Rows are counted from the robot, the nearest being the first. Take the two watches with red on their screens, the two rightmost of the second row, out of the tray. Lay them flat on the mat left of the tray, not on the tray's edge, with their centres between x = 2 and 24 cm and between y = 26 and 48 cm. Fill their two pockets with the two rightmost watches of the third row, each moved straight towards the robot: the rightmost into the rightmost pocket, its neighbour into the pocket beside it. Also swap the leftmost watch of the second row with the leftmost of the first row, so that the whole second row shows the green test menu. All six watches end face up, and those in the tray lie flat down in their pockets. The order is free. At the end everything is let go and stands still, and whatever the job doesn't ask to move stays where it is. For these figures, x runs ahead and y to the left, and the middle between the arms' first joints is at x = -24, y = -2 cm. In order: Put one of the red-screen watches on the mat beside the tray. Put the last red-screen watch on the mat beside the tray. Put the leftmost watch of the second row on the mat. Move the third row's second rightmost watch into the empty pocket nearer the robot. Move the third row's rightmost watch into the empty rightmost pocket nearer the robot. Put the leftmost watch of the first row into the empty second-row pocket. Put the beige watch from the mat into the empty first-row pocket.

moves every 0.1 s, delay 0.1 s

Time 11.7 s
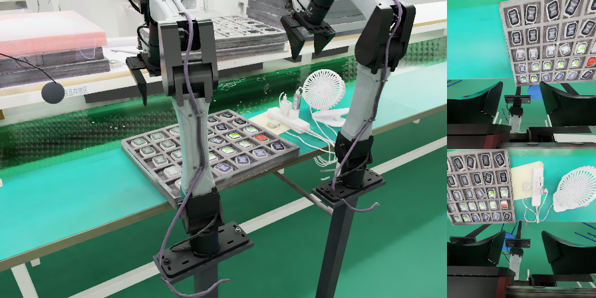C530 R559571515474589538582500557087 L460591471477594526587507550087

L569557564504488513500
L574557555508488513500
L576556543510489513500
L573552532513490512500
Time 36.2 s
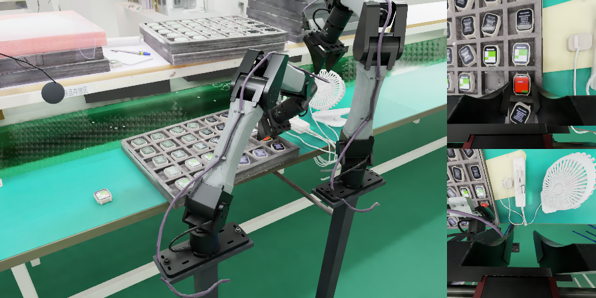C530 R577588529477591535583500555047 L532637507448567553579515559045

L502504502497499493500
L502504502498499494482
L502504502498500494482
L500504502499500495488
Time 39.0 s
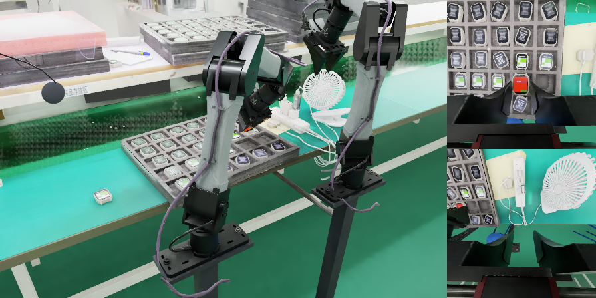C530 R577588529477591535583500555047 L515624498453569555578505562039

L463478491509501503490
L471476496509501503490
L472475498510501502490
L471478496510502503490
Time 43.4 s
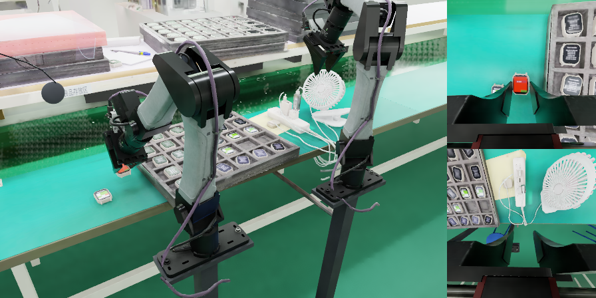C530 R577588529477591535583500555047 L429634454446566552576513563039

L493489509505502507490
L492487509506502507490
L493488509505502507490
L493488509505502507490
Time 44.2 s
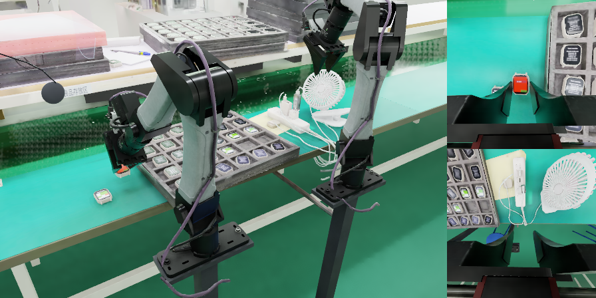C530 R577588529477591535583500555047 L428633455445564554577514562039

L498493504502500502490
L499496502
L499496501
L499497501
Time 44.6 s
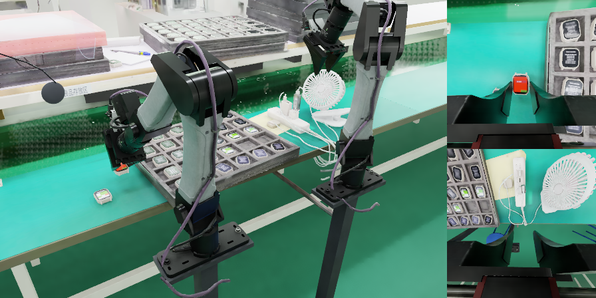C530 R577588529477591535583500555047 L427632455444562555577515562039

L500497501
L500497501
L500497501
L499497500
L499497500
L499497500
L499498500
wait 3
R489505498 L501507499498500498490
R479510496499500501500 L502516498496500496490
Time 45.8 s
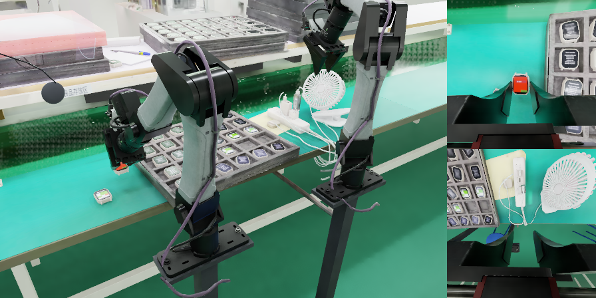C530 R577588529477591535583500555047 L427632455443561555577515562039

R471514494 L503524497494500495490
R466512496502500502500 L505532495492500493490
R466509497504501502500 L505532495492500493490
R467505498505502503500 L504527495493500494490
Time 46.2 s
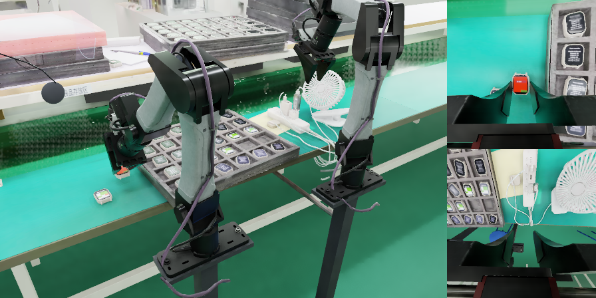C530 R569595526476593528582504557047 L427636455445565553577515562039

R467504499506502503500 L503520496495500495490
R467505499506502503500 L503517497496500496490
R467506499506502503500 L502513498497500497514
R466506499506502503500 L502512498497500497513
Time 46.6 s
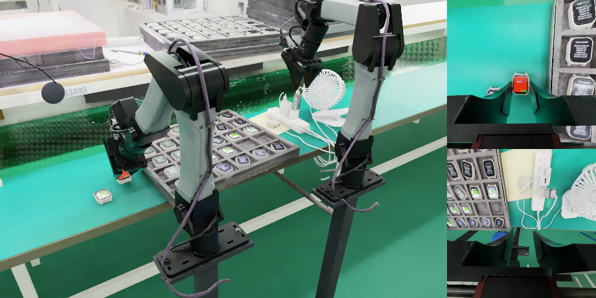C530 R559600523476593527581505558047 L428639454447567551578514561040

R466505499506502503500 L502511498497500497510
R466505499506502504500 L502511498497500497500
R466506500505503504500 L500495501501500501500
R466507500505503504500 L497477503506500505500
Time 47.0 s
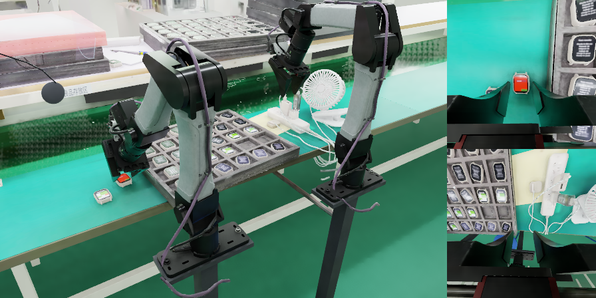C530 R549604521475593527581505559047 L428641454448569550578514561051

R475504502505503503500 L496475504506500505500
R474507502504502503500 L497465504508500506500
R472510502503502503500 L500463504508500506500
R466514499502501503500 L509464504506500502500
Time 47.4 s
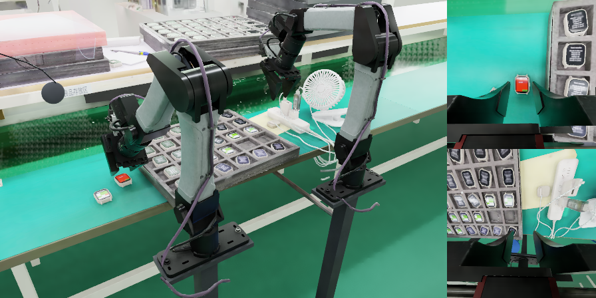C530 R541606519473592529581506558047 L427635455445564554577515562051

R463517498 L519468502504500497500
R464518499501502502500 L530481501499500489500
R464517500502502502500 L538494497495500484500
R464517500502502503500 L542503494492500480500
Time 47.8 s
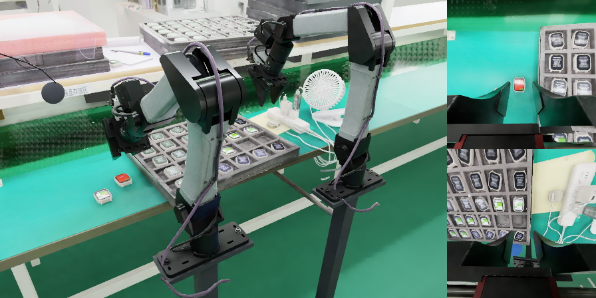C530 R531611517472592527580507559047 L430624458446561558578511562051

R464517499502502503500 L544507490490500479500
R464518499502502503500 L545506489489500478500
R464519499502502503500 L546505490490501479500
R465521499502502503500 L547505490490502478500
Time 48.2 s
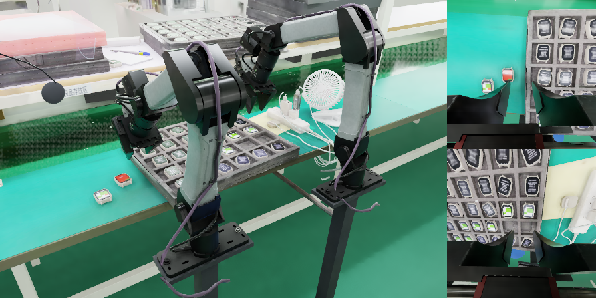C530 R522617515471592527580508560047 L440624459457573553579502561051

R465522498502502503500 L549507489489502478500
R475515500502502502500 L538507489491501482500
R478515501502502502500 L536510490491502483500
R480515502503502502500 L533514489490502484500
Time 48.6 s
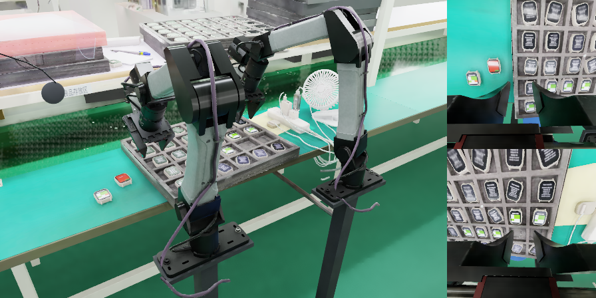C530 R514623513471592526580509559047 L450623459470581550580493559051

R480517501503501502500 L533513490490503484500
R483514500 L527510491493502487500
R486513500 L521511491494501490500
R487511502502501502500 L517513492495501492500
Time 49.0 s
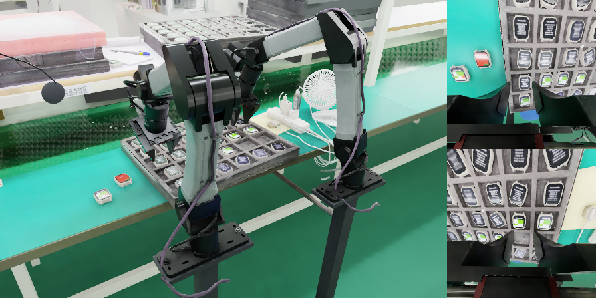C530 R510627512470592526580509559047 L456625458479586546580488558051

R488512501 L516515492495501493500
R489513500 L516516492495501493500
R489513499 L515517491495501493500
R489512499 L515519491495502493500
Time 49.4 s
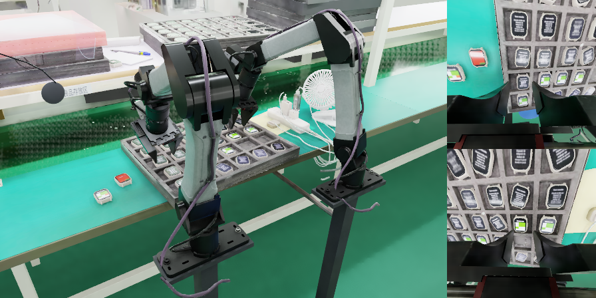C530 R509629513470592527580509559047 L457627459481587546580487558051

R489512500 L515521491495502493500
R491509500 L514518491496501494500
R492507500 L513515492497501495500
R493505500 L511511494498501496500
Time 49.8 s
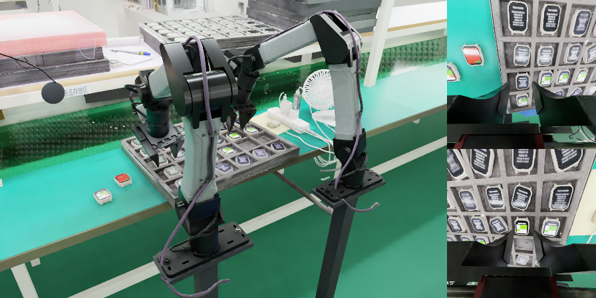C530 R507631512470591527580510559047 L458629458484588544580486558051

R494505500 L510510494498501496500
R494505500 L510510494498501496500
R495505500 L510510494498501496500
R495504500 L509508495498501497500
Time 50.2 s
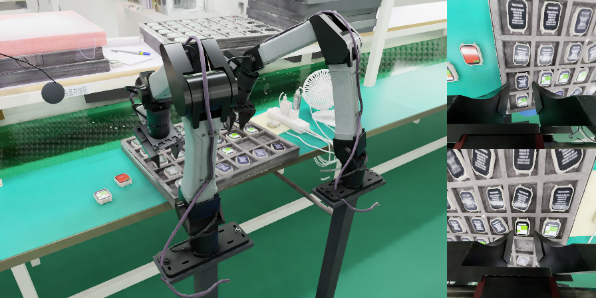C530 R507632512469591527580510559047 L459630458485589544580485558051

R497502500 L506504497
L503502498
L501501498
hold
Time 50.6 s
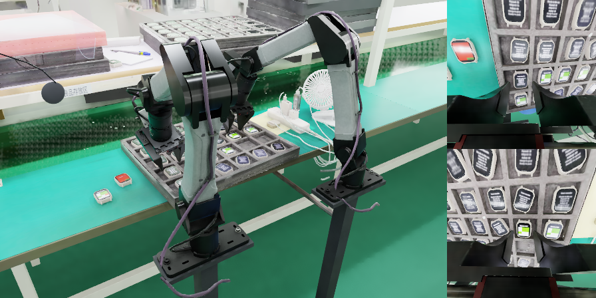C530 R506632512469591528580509559047 L461632457487589543580484558051

hold
hold
R498506502502500501500 L498506502502499502500
R496511504505500503500 L496513505505498504500
R496514504505500504500 L496517505506498505500
